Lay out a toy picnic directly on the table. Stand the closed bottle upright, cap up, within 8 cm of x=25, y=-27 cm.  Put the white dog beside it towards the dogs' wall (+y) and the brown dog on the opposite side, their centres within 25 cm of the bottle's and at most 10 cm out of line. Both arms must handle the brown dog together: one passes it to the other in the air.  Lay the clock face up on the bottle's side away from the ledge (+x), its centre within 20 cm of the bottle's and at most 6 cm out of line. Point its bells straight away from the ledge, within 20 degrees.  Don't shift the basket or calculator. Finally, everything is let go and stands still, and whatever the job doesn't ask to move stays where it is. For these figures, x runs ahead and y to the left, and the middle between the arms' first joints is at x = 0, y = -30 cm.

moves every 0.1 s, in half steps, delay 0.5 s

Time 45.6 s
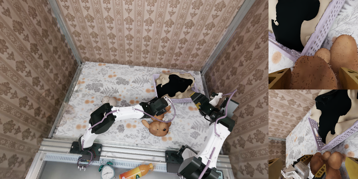C557 R593672347466548581560577480082 L553712359546565560556532423059

L500500498500500500493
L498482494500500500493
L495464490
L489442489
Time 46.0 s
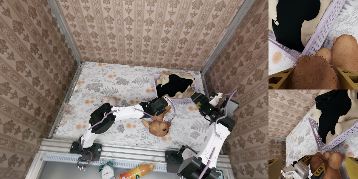C557 R593672347466548581560577480082 L553712359546565560556532423049

L483422487498500498490
L473410490487502491490
L465396491477504482490
L461396493466508475490
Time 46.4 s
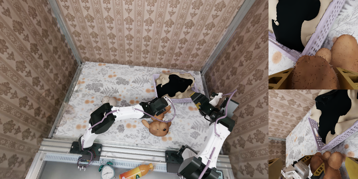C557 R593672347466548581560577480082 L553712359546565560556532423049

L458402501460506469490
L460422501453508467490
L465440491449510468490
L469448482447514468490
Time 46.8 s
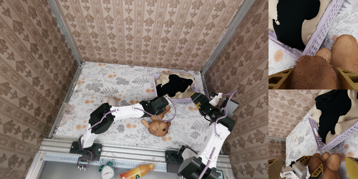C557 R593672347466548581560577480082 L552710358545568557554530421049

L470446478447514468490
L472440478449516466490
L472434478449516464490
R482504497498494502500 L474430476449516464490
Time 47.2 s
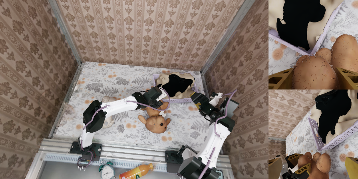C557 R593672347466548581560577480082 L546702362554572544555510417049

R463508495498488502500 L474428476447516464490
R437514491496478506500 L476430474447516464490
R415518487495472508500 L476438472445518466490
R405518485493468511500 L476450470446518470490
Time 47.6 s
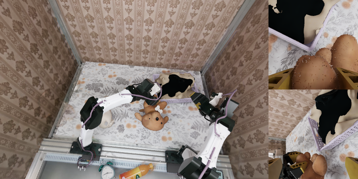C557 R593672347466548581560577480082 L541703365563574524551484415049

R402518483491468511500 L478460470446518474490
R433512487491480511500 L487476467456514481490
R443512488491484511500 L491490465461512489490
R447512488491486511500 L493492464467510492490
